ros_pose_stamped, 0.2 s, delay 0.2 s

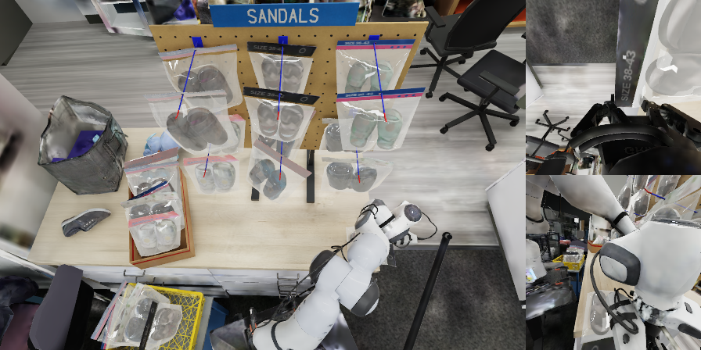R 332 -644 -1, 20 -8 -98, 37 93 1, 57. Camera 10 -1 1447, 48 -12 -87, -35 -94 -6
pose: {position: {x: 0.3315, y: -0.6445, z: -0.0010}, orientation: {x: 0.190, y: 0.976, z: -0.018, w: 0.107}}
gripper: {position: 0.0571}

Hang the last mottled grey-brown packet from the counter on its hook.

pose: {position: {x: 0.3296, y: -0.6503, z: -0.0113}, orientation: {x: 0.197, y: 0.976, z: -0.030, w: 0.090}}
gripper: {position: 0.0172}
